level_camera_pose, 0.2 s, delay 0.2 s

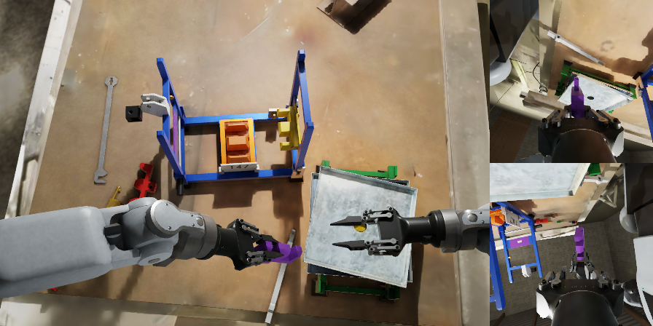R 178 892 160, -99 15 -3, 0 -19 -98, 38. L 65 923 134, 74 68 0, -19 21 96, 22. Camera 1149, 0 95 32, 100 0 0
R545723290401515497500481402038 L516731283574568500481521596022

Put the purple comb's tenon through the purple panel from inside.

R543723290401515497501481402038 L518721288588547496494520598000
